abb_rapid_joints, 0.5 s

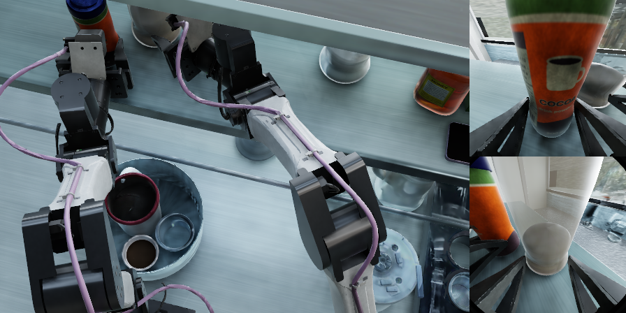R joints 39 124 94 15 -19 -6, 460 241 42, 51 83 -24, 86 -52 2, 62. L joints 25 80 34 39 11 1, 398 351 39, 96 24 -14, 24 -97 1, 65. Camera -106 -15 881, 39 10 -92, 24 -97 0
T_ROB_R: MoveAbsJ [38.8,123.5,94.0,15.1,-19.2,-6.0], vmax, fine, tool0;
T_ROB_R: g_MoveTo 62.3;
T_ROB_L: MoveAbsJ [24.8,80.4,33.7,38.5,10.9,0.7], vmax, fine, tool0;
T_ROB_L: g_MoveTo 64.6;

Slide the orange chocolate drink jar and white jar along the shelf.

T_ROB_R: MoveAbsJ [43.0,131.6,106.9,8.8,-14.0,-3.6], vmax, fine, tool0;
T_ROB_R: g_MoveTo 61.7;
T_ROB_L: MoveAbsJ [31.6,85.2,39.4,40.2,13.5,1.1], vmax, fine, tool0;
T_ROB_L: g_MoveTo 54.2;
